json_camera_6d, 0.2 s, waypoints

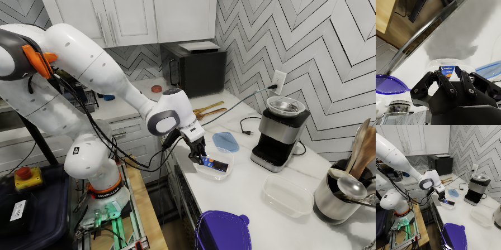R 64 152 751, 34 79 51, 33 -61 72, 46. Camera 593, -2 -82 -58
{"arm": {"position": [0.064, 0.152, 0.751], "rotation": [-0.882, 0.075, 0.465, 0.330, -0.608, 0.722], "gripper": 0.046}}

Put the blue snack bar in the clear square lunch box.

{"arm": {"position": [0.064, 0.152, 0.750], "rotation": [-0.880, 0.073, 0.469, 0.331, -0.615, 0.716], "gripper": 0.064}}
